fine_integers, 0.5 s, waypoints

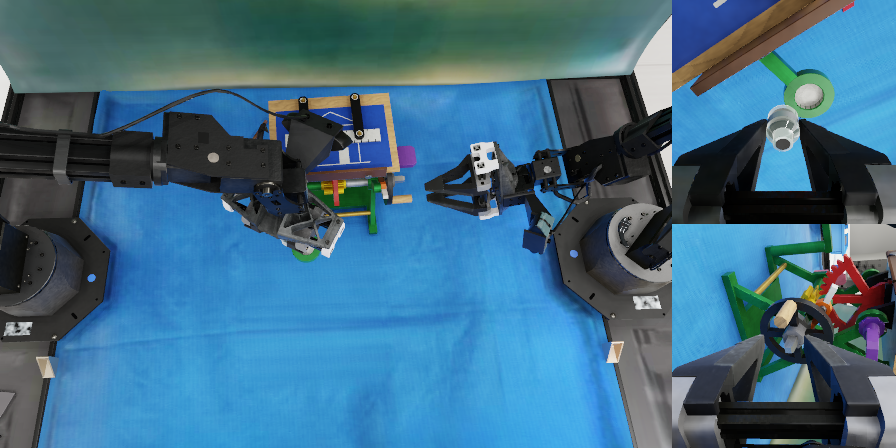R 97 -167 100, -4 96 -29, 12 29 95, 29. L 20 61 148, 3 -1 -100, -47 -88 0, 23. Camera -207 3 771, 36 -1 -93, -3 -100 0
9708,-16653,9982,-1104,-24380,-18001,2893,1968,6124,14760,30405,-7606,482,2304

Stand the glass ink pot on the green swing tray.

9713,-16653,9983,-1133,-24380,-18002,3024,1777,4331,13571,30528,-7521,479,1056
